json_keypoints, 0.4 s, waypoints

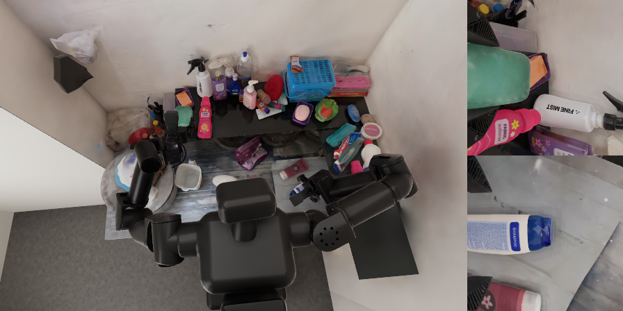R 223 -357 67, 18 -5 -98, 88 46 14, 99. L 527 220 366, 82 -6 -57, -8 -100 -2, 78. Camera -34 20 1391, 34 -1 -94, -8 -100 -2
{"right": {"points": [201.3, -350.2, 184.8, 170.9, -384.1, 58.9, 275.0, -329.5, 75.0]}, "left": {"points": [428.3, 226.7, 434.0, 522.9, 171.3, 365.1, 530.9, 268.5, 367.0]}}

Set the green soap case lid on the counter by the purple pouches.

{"right": {"points": [201.4, -350.0, 184.9, 171.2, -383.7, 59.0, 274.8, -329.5, 75.0]}, "left": {"points": [353.7, 130.9, 430.7, 452.1, 88.7, 369.5, 462.0, 144.3, 373.4]}}
